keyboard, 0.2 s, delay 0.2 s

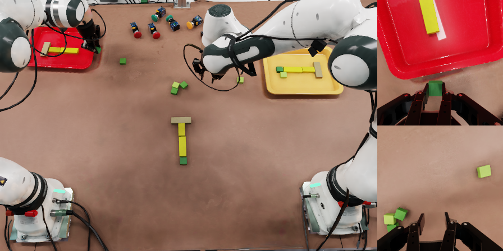R 70 937 638, -4 100 -2, 94 3 -34, 44. L -434 957 820, 1 100 0, 29 0 96, 27. Camera 1016, -1 91 41, 100 1 0

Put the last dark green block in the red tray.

R> a28 r1 s4 e2 L> a26 f4 w9 q2 x27
